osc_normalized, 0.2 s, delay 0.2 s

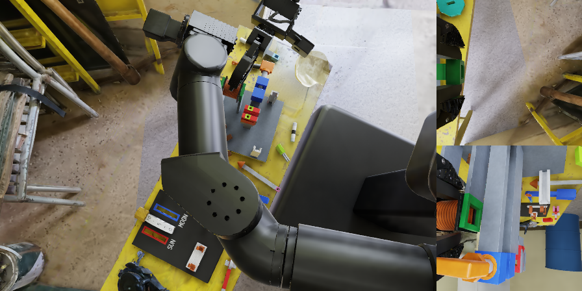R 414 -22 146, 9 96 -26, -3 26 96, 46. L 526 -7 153, 24 1 -97, 13 -99 2, 34. Camera 314 268 913, 9 -18 -98, -90 -44 0

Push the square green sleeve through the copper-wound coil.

[0.000, 0.000, 0.000, 0.000, 0.000, 0.000, -0.12, -0.050, -0.006, 0.003, 0.000, 0.000, 0.000, 1.00]
